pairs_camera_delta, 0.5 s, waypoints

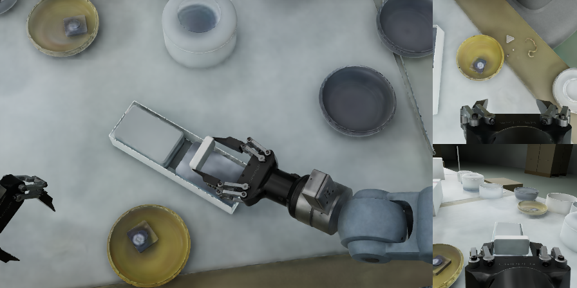R -16 19 964, -80 -33 49, 49 -83 25, 62. L -264 131 845, 22 46 86, -52 80 -30, 83. Camera 1011, 0 -35 -94

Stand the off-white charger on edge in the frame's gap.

R: position x=-6 y=+6 z=+9 rotation rx=-1.8 ry=-2.7 rz=+2.1 grip=-12 | L: position x=+0 y=+0 z=+0 rotation rx=+0.0 ry=+0.0 rz=+0.0 grip=+1
